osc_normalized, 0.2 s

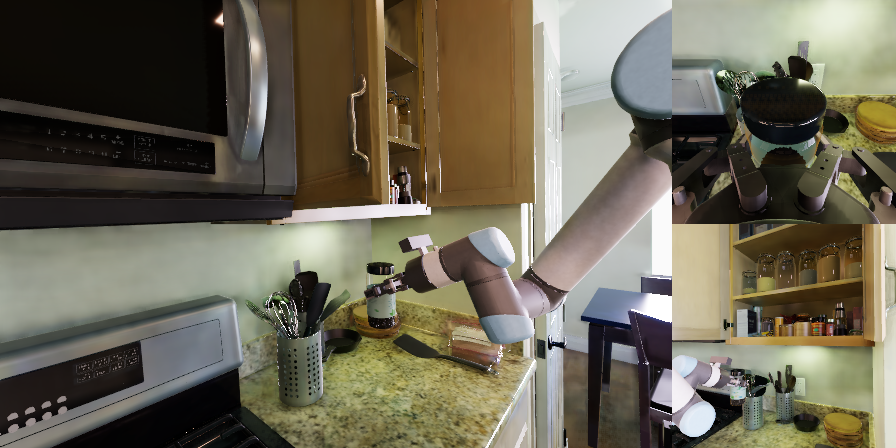R 608 40 303, 91 0 -42, 0 -100 0, 65. Camera 183 622 493, 69 -72 -4, -72 -69 -4

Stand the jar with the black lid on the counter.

[-0.006, 0.002, -0.351, 0.000, 0.000, 0.000, 0.41]
